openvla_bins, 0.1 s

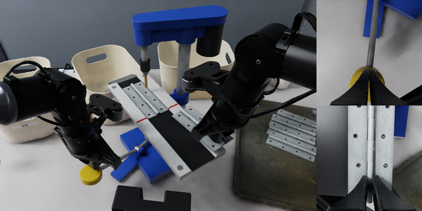R 115 56 516, -14 59 80, 80 -40 44, 7. L -137 123 568, 7 66 75, 84 37 -41, 0. Camera 597, 0 -74 -68

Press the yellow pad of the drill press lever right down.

120 132 126 128 129 129 0 128 128 128 129 129 128 0
